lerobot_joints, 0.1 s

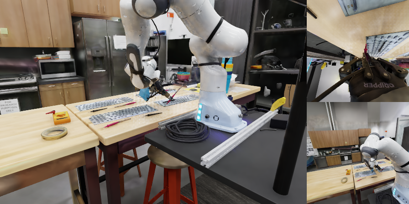R joints 83 50 -61 -147 8 137 123, 331 -90 53, -30 -71 -64, 92 -39 0, 10. Camera -413 720 358, 71 -64 -29, -67 -74 -1
{"j1.pos": 82.7, "j2.pos": 49.6, "j3.pos": -61.5, "j4.pos": -147.3, "j5.pos": 8.1, "j6.pos": 137.0, "j7.pos": 122.9, "grip.pos": 11}

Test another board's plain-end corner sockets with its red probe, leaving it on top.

{"j1.pos": 83.4, "j2.pos": 49.2, "j3.pos": -62.6, "j4.pos": -147.3, "j5.pos": 7.9, "j6.pos": 136.5, "j7.pos": 122.4, "grip.pos": 0}
